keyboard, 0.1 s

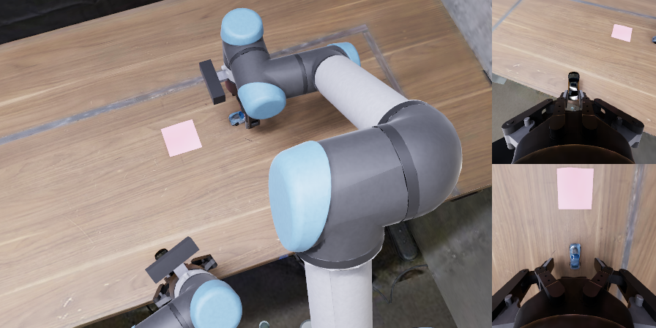R -6 1086 629, 0 100 -1, -34 1 94, 85. L -133 1060 246, -32 87 38, 77 0 64, 23. Camera 1135, 0 91 41, 100 0 0

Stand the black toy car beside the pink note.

R> a5 r8 s3 j1 L> a8 r1 w10 e5 x23
